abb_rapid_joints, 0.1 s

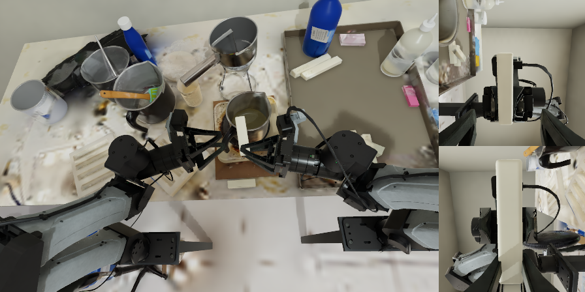R joints 52 77 14 62 -23 90, 179 2 245, 29 96 -2, -1 -1 -100, 18. L joints -23 72 12 60 51 -90, 205 66 248, 23 -97 -1, 1 0 100, 59. Camera -8 8 727, 39 10 -92, -5 -99 -14
T_ROB_R: MoveAbsJ [52.2,77.3,14.2,62.2,-23.4,90.1], vmax, fine, tool0;
T_ROB_R: g_MoveTo 17.7;
T_ROB_L: MoveAbsJ [-23.1,72.1,11.6,59.9,50.9,-90.1], vmax, fine, tool0;
T_ROB_L: g_MoveTo 58.9;

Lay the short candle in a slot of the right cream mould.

T_ROB_R: MoveAbsJ [52.3,77.1,14.2,61.3,-23.4,89.9], vmax, fine, tool0;
T_ROB_R: g_MoveTo 2.6;
T_ROB_L: MoveAbsJ [-23.1,72.0,11.8,59.3,50.9,-90.0], vmax, fine, tool0;
T_ROB_L: g_MoveTo 58.1;
